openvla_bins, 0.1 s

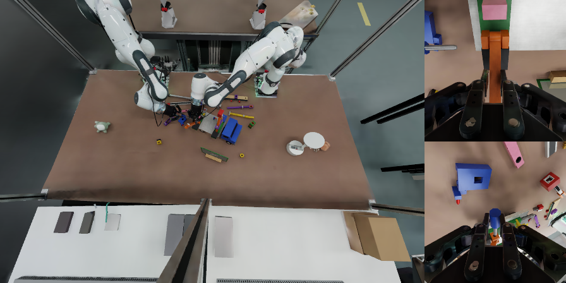R -237 -207 1062, 60 14 79, 38 -91 -13, 17. L -130 -147 1010, -17 62 76, 90 42 -14, 16. Camera 1053, 0 -31 -95

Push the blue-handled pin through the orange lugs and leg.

131 129 128 128 128 128 0 128 128 128 128 128 128 0
